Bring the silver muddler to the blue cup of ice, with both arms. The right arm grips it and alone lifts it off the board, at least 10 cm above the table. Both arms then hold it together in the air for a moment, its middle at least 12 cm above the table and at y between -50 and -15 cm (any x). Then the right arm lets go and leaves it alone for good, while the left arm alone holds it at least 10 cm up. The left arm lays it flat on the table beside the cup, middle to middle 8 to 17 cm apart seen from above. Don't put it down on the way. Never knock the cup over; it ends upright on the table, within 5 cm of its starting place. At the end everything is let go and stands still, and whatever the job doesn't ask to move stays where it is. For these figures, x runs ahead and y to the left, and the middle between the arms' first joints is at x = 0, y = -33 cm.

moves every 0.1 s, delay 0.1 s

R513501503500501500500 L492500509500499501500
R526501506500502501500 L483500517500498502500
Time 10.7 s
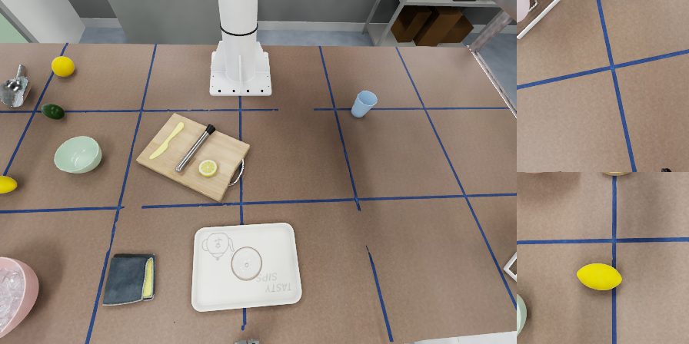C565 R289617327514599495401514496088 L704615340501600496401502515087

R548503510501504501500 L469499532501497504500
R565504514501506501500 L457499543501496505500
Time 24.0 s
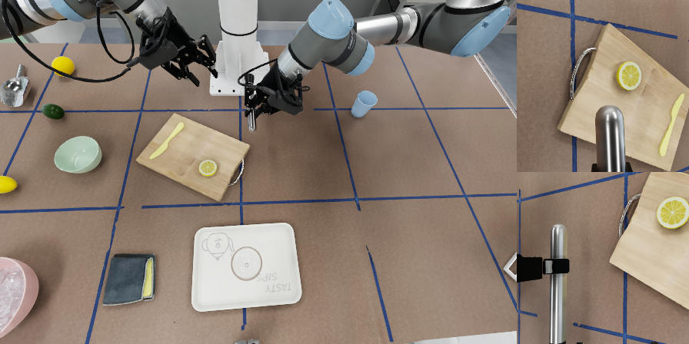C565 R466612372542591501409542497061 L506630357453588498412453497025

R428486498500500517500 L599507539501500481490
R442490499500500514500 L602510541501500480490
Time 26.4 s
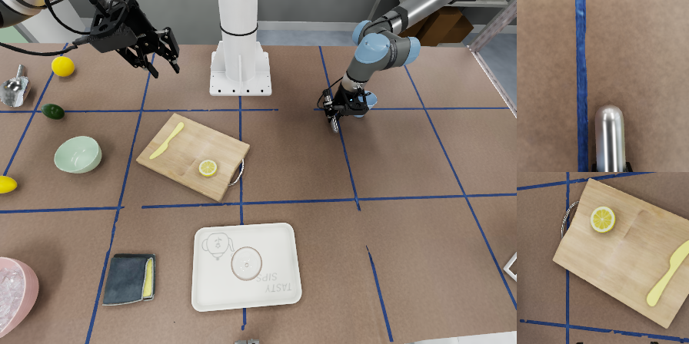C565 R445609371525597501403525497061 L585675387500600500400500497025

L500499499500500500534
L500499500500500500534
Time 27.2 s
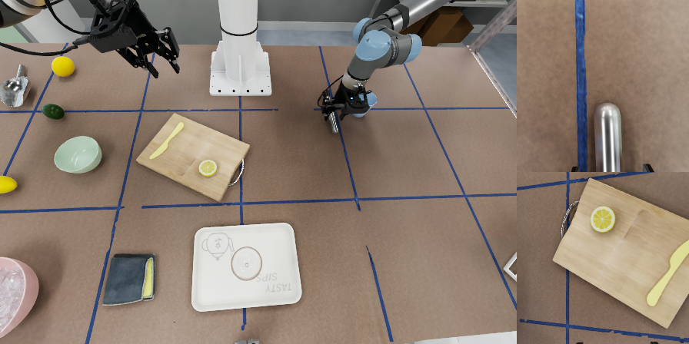C565 R445609371525597501403525497061 L585670388500600499400500497060

L500428517
L500421528
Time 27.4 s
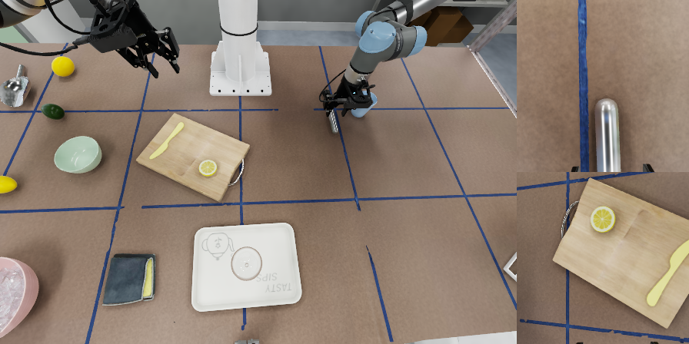C565 R445609371525597501403525497061 L585663389500600499400500497060

L499417538
L499425544
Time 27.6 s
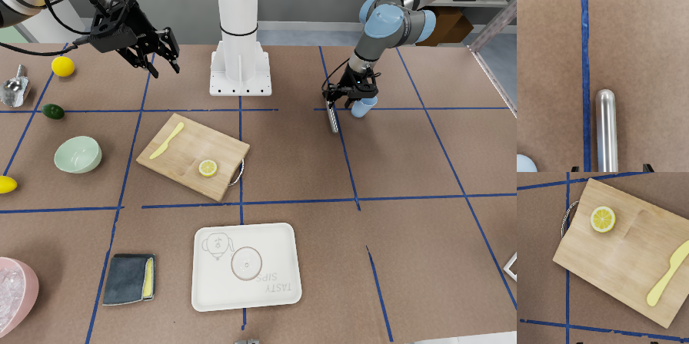C565 R445609371525597501403525497061 L585654392500600499400500497060

L499433547
L499447543
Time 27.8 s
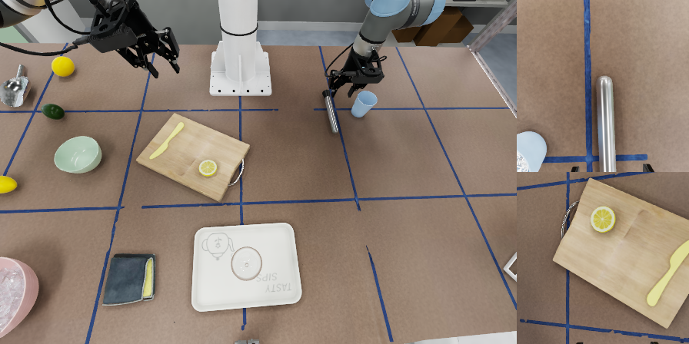C565 R445609371525597501403525497061 L585645398500600499400500497060

L500459537
L500472526
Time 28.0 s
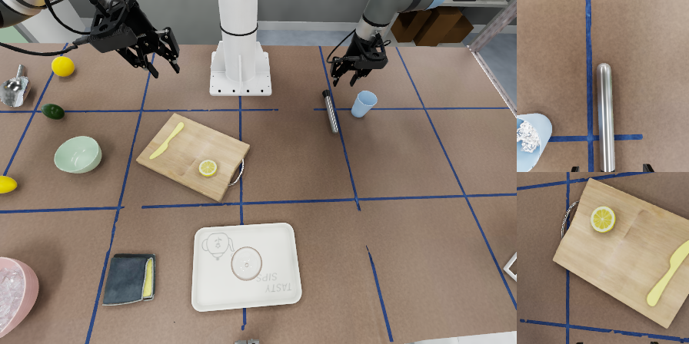C565 R445609371525597501403525497061 L584639403500600499400500497060

L500483516
L501490509
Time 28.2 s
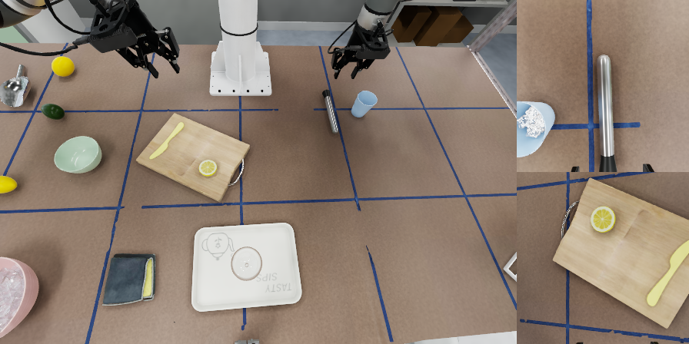C565 R445609371525597501403525497061 L584636406500600499400500497060

L501495504
L501497502
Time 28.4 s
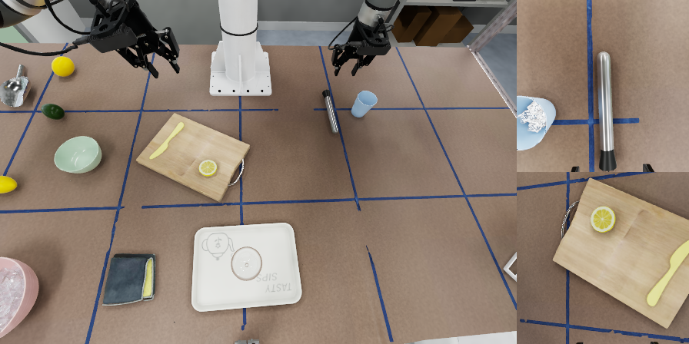C565 R445609371525597501403525497061 L584635407500600499400500497060

L501498501
hold
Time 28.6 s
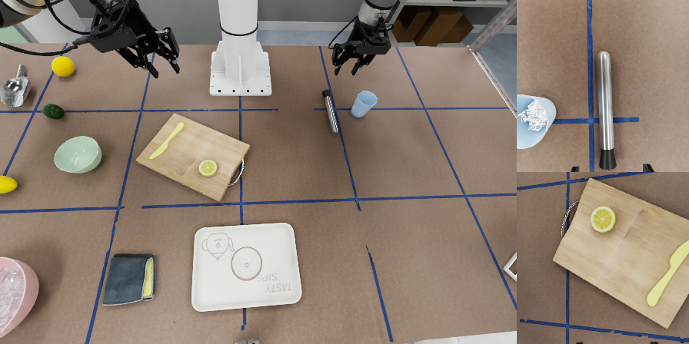C565 R445609371525597501403525497061 L584635407500600499400500497060

hold
hold
